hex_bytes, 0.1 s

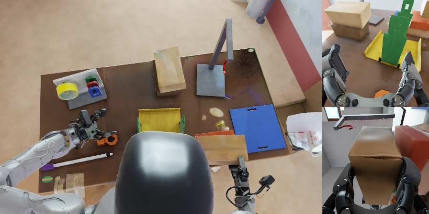R 339 1069 167, -4 1 100, 0 100 -1, 76. L -206 1054 332, 89 6 45, 45 0 -89, 99. Camera 1224, 1 93 35, 100 -1 0

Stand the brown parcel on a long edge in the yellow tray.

77B7588D97F171D7E7B598008008008008008002BB
